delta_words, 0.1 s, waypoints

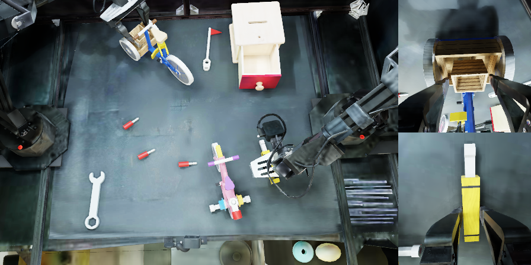R 201 899 181, -4 98 17, 97 0 24, 21. L -197 837 597, 24 94 -23, 68 1 73, 57. Camera 914, -1 95 30, 100 1 0

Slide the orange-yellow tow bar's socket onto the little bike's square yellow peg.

R left 1 up 1 near 2 ccw 1 close 21 L right 1 up 14 tipaway 0 open 1
